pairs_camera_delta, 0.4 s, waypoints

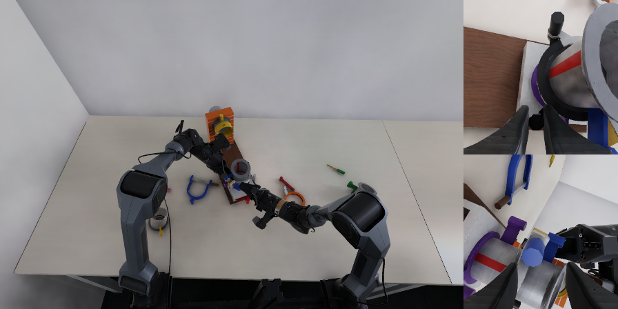R 47 119 906, -76 -36 53, -38 -42 -83, 41. L -22 56 975, 53 47 71, 42 58 -70, 12. Camera 929, 0 -57 -82

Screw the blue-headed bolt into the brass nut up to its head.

R: position x=-3 y=+9 z=+9 rotation rx=+3.2 ry=-0.6 rz=-2.3 grip=-1 | L: position x=+0 y=+0 z=+0 rotation rx=+0.0 ry=+0.0 rz=-0.1 grip=-12
